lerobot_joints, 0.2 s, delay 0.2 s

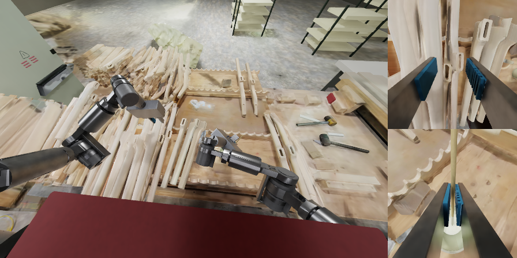R joints 144 -112 7 51 15 -108 -59, 413 -183 124, 41 -53 -74, -79 -61 0, 6. L joints -129 -81 133 -98 -28 103 -50, 473 246 206, 26 -13 -96, 0 -99 14, 40. Torso joints 396. Base. Head 6 54. Camera 59 7 736, 58 6 -81, 10 -100 0
{"right_j1.pos": 143.6, "right_j2.pos": -111.7, "right_j3.pos": 7.0, "right_j4.pos": 51.2, "right_j5.pos": 15.5, "right_j6.pos": -108.1, "right_j7.pos": -58.8, "right_grip.pos": 8, "left_j1.pos": -128.9, "left_j2.pos": -81.3, "left_j3.pos": 133.0, "left_j4.pos": -97.7, "left_j5.pos": -28.4, "left_j6.pos": 103.0, "left_j7.pos": -49.9, "left_grip.pos": 54, "t1.pos": 395.9, "forward.pos": 0.0, "left.pos": 0.0, "turn_left.pos": 0.0, "pan.pos": 5.6, "tilt.pos": 54.4}

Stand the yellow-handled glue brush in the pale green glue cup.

{"right_j1.pos": 144.3, "right_j2.pos": -110.9, "right_j3.pos": 4.6, "right_j4.pos": 52.3, "right_j5.pos": 18.1, "right_j6.pos": -107.7, "right_j7.pos": -57.1, "right_grip.pos": 40, "left_j1.pos": -128.9, "left_j2.pos": -81.3, "left_j3.pos": 133.0, "left_j4.pos": -97.7, "left_j5.pos": -28.4, "left_j6.pos": 103.0, "left_j7.pos": -49.9, "left_grip.pos": 54, "t1.pos": 395.9, "forward.pos": 0.0, "left.pos": 0.0, "turn_left.pos": 0.0, "pan.pos": 5.7, "tilt.pos": 54.3}
